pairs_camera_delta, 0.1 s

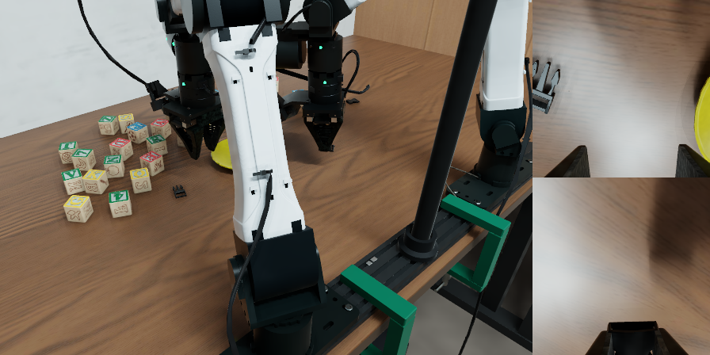R 108 -63 805, 7 85 53, 22 -53 82, 18. L -112 -51 762, 0 84 54, 65 -41 64, 38. Camera 456, 0 -83 -56

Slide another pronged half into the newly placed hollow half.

R: position x=-28 y=+4 z=-38 rotation rx=+1.8 ry=-9.4 rz=-2.1 grip=-18 | L: position x=-12 y=+6 z=-20 rotation rx=+0.6 ry=+9.4 rz=+6.5 grip=-1
